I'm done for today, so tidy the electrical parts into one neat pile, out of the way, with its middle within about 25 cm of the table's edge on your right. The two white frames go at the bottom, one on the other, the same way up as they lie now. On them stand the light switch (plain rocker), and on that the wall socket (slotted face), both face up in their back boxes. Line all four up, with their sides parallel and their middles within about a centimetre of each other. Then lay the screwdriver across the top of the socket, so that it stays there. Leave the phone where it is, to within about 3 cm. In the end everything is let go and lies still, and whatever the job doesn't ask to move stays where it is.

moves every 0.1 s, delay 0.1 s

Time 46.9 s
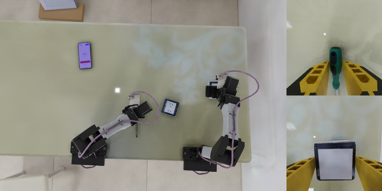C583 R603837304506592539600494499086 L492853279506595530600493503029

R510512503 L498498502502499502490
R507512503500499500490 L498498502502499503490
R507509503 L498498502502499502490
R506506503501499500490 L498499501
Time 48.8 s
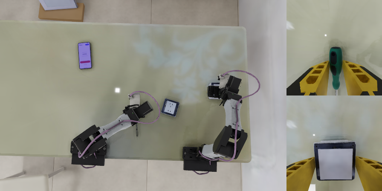C583 R607846304504594534600496499086 L492852279504595532600494504029

R500497500
R500498500
R500498500
R500498500
R500498500
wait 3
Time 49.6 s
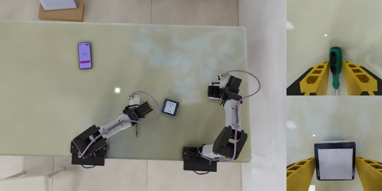C583 R607846304504594535600496499086 L491853279504595532600494504029

hold
R499502499 L500501500
R499503499 L500502499499500501490
R499504499499500501490 L499504499
R500505499498500501490 L499505499499500502490
R500505500 L499504499
R500506500 L499503499
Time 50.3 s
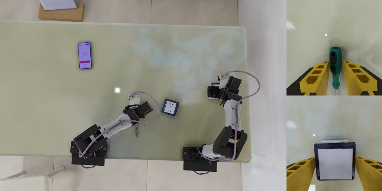C583 R607846304503594534600497499086 L491854279503595531600496504029

R499506500 L499503499
R499506500 L499503499
R500505500498500500514 L499502500499500501526
R500505500498500500509 L500501500499500501526
R500502501499500500508 L501498500500500500520
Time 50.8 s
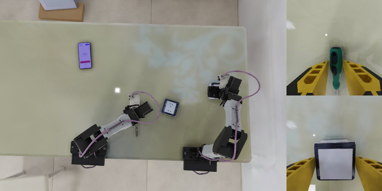C583 R607846304503594534600497499090 L491854279502595531600496504043

R500498501500500500500 L502494501501500498500
R500488501 L502481501
R500477501 L502470501
R499464500500496499500 L500456502502501498500
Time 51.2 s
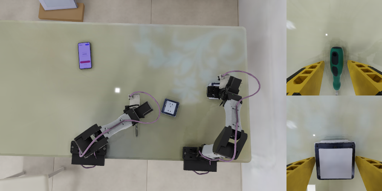C583 R607846304503594534600497499094 L491854279502595531600497504053

R498455499501493499500 L501445504503502498500
R489458493501486498500 L491445506503503499500
R481467487499481498500 L481450507503505500500
R469482482498478498500 L469458509503505502540
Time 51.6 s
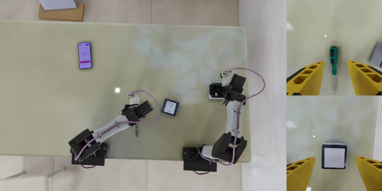C583 R607833306503592539600494507094 L491841280505594533600493502053

R461491481498476498500 L463461512503505503540
R453497481499476498500 L462463513503506502522
R452502479499476499500 L463465512503507502500
R454503479499478499500 L463466512503507502500
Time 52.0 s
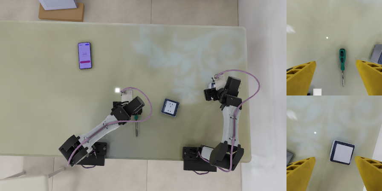C583 R594829301496591541594490531094 L479829284504593536600495500094

R456502481500478499500 L464468511502508502500
R457502482501480499500 L463470511502508501500
R457502482501481499500 L464470511502509500500
R457502483502482499500 L464471512503509500500
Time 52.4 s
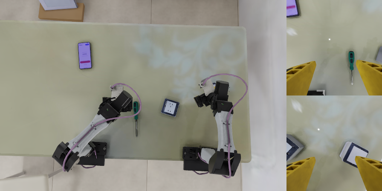C583 R583829296490591540587488549094 L468823288503593538600498497094

R458501485502482499500 L465473512504510500500
R459501486503481500500 L465476514504510499500
R459502486503481500500 L464477515505511499500
R458503485503480500500 L464481515505511499500
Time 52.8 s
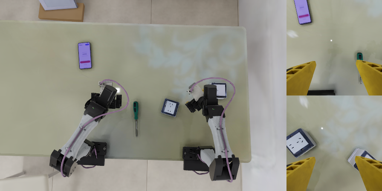C583 R570830292482590540575486564094 L455818292503592539600499493094

R458504485503478500500 L465483515505512499500
R459504486504477500500 L471486513505511499500
R460505486504476501500 L475488513506511498500
R459505486504477501500 L489488510506510498500
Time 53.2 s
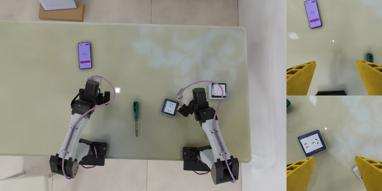C583 R557831288474589538558483579094 L441817296503592539599501489094

R458505486504478501500 L497488507506508497500
R460509487503479501500 L504488504505506497500
R466513488502481501500 L504488504505504497500
R476514491501486501500 L503488504505503497500
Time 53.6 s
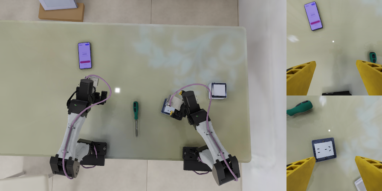C583 R544832284465587535539480590094 L439817297506592539599501484094

R483518493497492499500 L503488504505502497500
R488519495495496498500 L502489504505502498500
R489520495494497498500 L501492504504501498500
R492516496495499498500 L500495504
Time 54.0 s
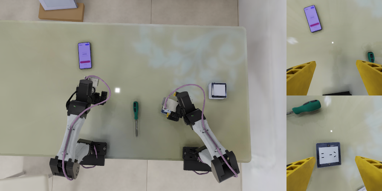C583 R540837283462588530531481593094 L440815298508590542598499482094

R494513496496499499500 L500497503
R495513497496500499500 L500498502
R496514496496500498500 L500498501
R496515495495501498500
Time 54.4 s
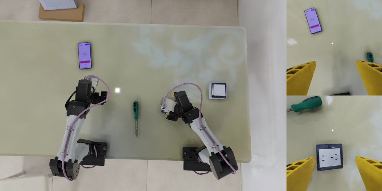C583 R538840283463589528529483594094 L440814298509590543598499481094

R496515494495501498500
R498514495495501498500
R499511495496501498500
R499509495496501498500
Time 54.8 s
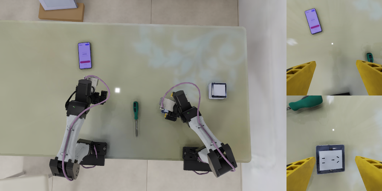C583 R538842282463590525529485595094 L440814298510590543598499481094

R499507495497501498500
R499507495497501499500
R500507495497501499500
R501506496497501499500
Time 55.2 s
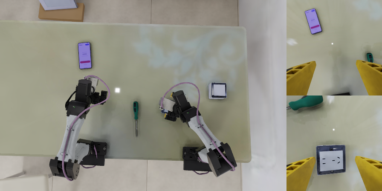C583 R537843282464590525529485595094 L440814298510590543598499481094

R501505497
R501503498
R500501498
hold
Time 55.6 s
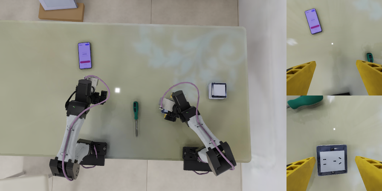C583 R537844282464590523529487595094 L440814298510590543598499481094

hold
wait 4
R501506498498500498500
R501511496496500497500
R502518495494500496500
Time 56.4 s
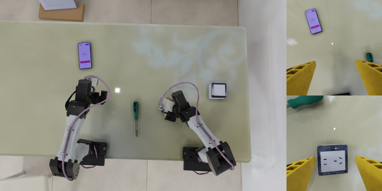C583 R537845281465591522529488595094 L440814298510590543598499481094

R503521494493500496500
R503520494493500496500
R503519494494500497500
R502513496495500498500
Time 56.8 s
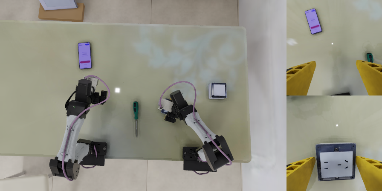C583 R538851279469594515529494596094 L440814298510590543598499481094

R501509497497500499500
R500504499
R500502499
R500502499
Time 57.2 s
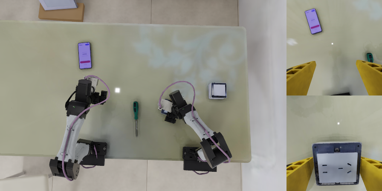C583 R539854278471595512529497596094 L440814298510590543598499481094

R500502499
R499501500499500500476
R499501501499500500476
R499501501499500500484
R499501501499500500485
